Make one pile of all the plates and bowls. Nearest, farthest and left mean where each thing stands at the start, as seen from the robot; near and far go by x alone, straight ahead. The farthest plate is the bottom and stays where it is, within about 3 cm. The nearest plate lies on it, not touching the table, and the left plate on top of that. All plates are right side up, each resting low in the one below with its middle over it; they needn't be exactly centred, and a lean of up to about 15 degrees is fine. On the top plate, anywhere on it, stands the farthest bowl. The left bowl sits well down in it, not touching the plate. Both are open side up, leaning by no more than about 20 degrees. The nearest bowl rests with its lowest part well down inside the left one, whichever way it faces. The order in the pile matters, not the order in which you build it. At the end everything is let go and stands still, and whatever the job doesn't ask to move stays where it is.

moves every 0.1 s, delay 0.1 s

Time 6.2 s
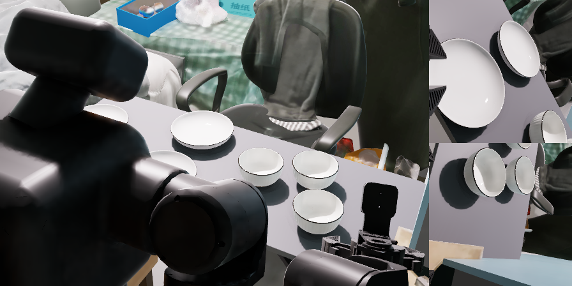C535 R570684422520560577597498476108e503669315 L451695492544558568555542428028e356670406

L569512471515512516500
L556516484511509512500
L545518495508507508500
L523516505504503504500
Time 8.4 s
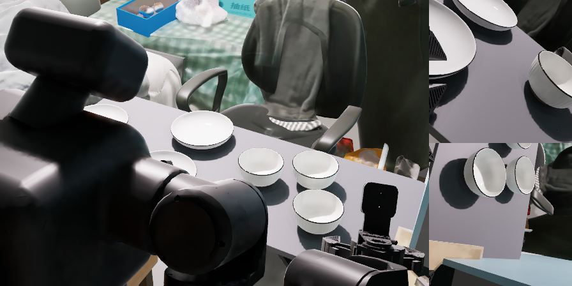C535 R570684422520560577597498476108e503669315 L476715498542555573535564432027e371675428

hold
L500500500500500500473
L500500500500500500473
L500500500500500500482
L500499501501500500495
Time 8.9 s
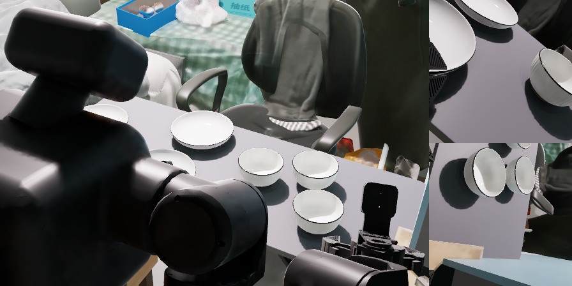C535 R570684422520560577597498476108e503669315 L476716498542555572535563431006e371675428

L500498501501500500495
L500498501501500500495
L500498501
L500498501
L500493501
L501488502
L505477508502500500495
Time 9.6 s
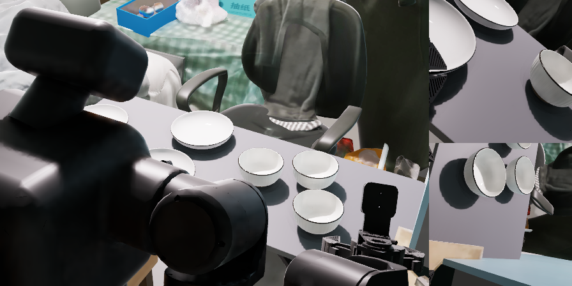C535 R570684422520560577597498476108e503669315 L476714498542555572535564431005e372675430

L508470514503500501495
L517469529505499501495
L523473540507498502495
L522483540507498503495
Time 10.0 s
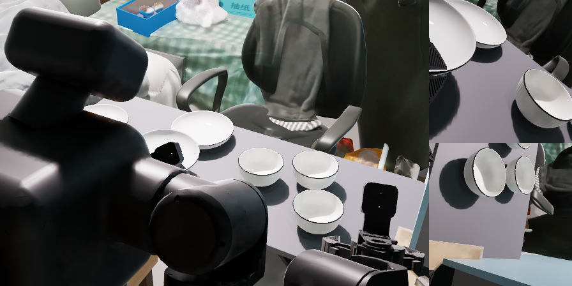C535 R570684422520560577597498476108e503669315 L481703509539552576534569436005e378674438

L519490535505498502495
L513496524502499501495
L509496516502500501495
L505499507
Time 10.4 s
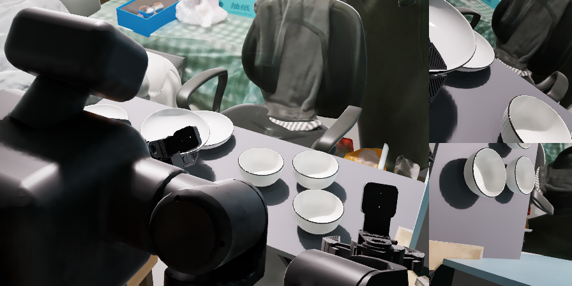C535 R570684422520560577597498476108e503669315 L486700520536549580533573440006e386673444

L503500501e504502497
Le503503496
hold
hold
